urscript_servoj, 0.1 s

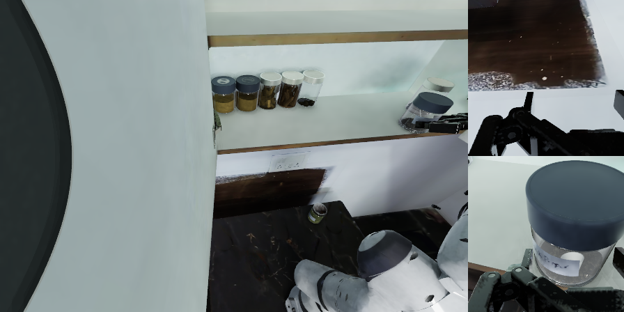R joints -31 -18 -26 -91 50 92 106, 392 -623 738, 82 29 -50, 34 -94 0, 88. L joints 0 -62 11 -161 6 127 2, 352 364 395, 47 -2 -88, -2 100 -3, 88. Camera -86 32 1091, 69 -3 -72, -4 -100 0
servoj([-0.5487, -0.3084, -0.4593, -1.5886, 0.8717, 1.6047, 1.8553]) # right
rq_move(1) # right
servoj([-0.0060, -1.0898, 0.1982, -2.8063, 0.1049, 2.2190, 0.0314]) # left
rq_move(0) # left

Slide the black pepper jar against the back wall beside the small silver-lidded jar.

servoj([-0.5487, -0.3084, -0.4593, -1.5886, 0.8717, 1.6036, 1.8553]) # right
rq_move(96) # right
